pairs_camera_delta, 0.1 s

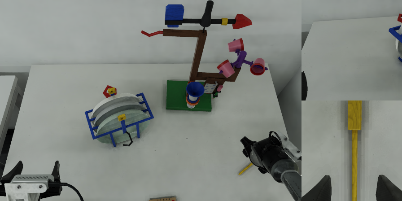R 341 189 870, 24 31 92, 59 71 -39, 41. L -297 175 710, -4 -64 77, 100 1 7, 88. Camera 912, 0 -50 -87

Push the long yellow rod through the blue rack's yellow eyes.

R: position x=+0 y=+1 z=+2 rotation rx=+0.0 ry=+0.0 rz=+0.1 grip=-1 | L: position x=+0 y=+0 z=+0 grip=+1
